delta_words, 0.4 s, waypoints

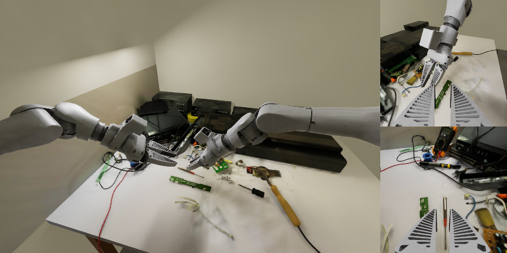R 3 524 491, -55 79 28, 46 0 89, 30. L -65 406 410, 80 58 15, 18 0 -98, 35. Base. Camera 586, 0 54 84, 100 0 0

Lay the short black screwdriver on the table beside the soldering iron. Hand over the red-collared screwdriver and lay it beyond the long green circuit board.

R right 15 up 25 near 4 tipaway 0 open 2 L right 0 tipaway 0 open 1 B500500500
